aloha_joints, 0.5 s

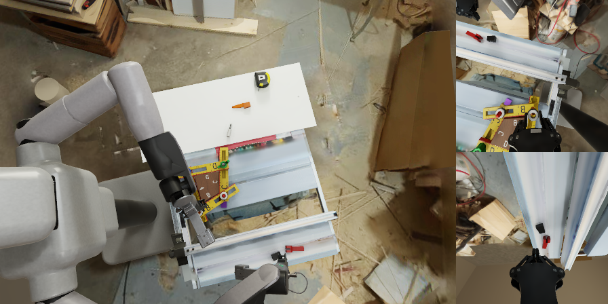R joints 94 39 -110 -58 -34 -48 45, 609 -318 72, 33 -8 -94, 22 98 0, 0. L joints -104 14 114 -102 -115 51 14, 352 -74 75, 8 -25 -97, -96 -30 0, 30. Camera 460 -84 1135, 4 18 -98, 97 -23 0
[-1.821, 0.240, 1.982, -1.772, -2.012, 0.894, 0.238, 0.43, 1.637, 0.673, -1.924, -1.005, -0.600, -0.829, 0.788, 0.00]

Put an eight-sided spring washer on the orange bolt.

[-1.806, 0.203, 2.045, -1.748, -1.989, 0.831, 0.216, 0.00, 1.637, 0.673, -1.924, -1.005, -0.600, -0.829, 0.788, 0.00]
